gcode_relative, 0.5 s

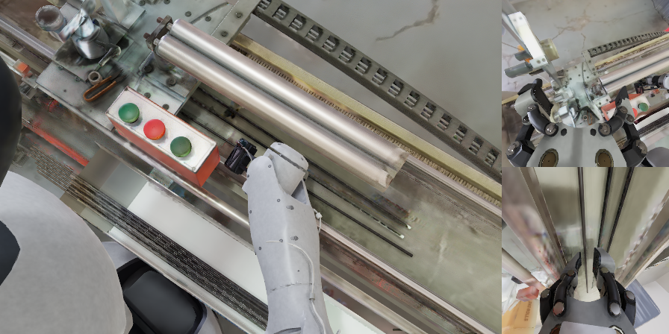R 454 -77 36, 30 5 -95, 94 14 31, 21. L 456 348 408, 77 -23 -59, -26 -97 3, 121. Camera 186 -206 1052, 22 20 -96, 67 -74 0

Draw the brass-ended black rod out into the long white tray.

T1 G91 G1 X3.0 Y4.8 Z-10.2 A-0.3 B0.8 C0.4 S20.3
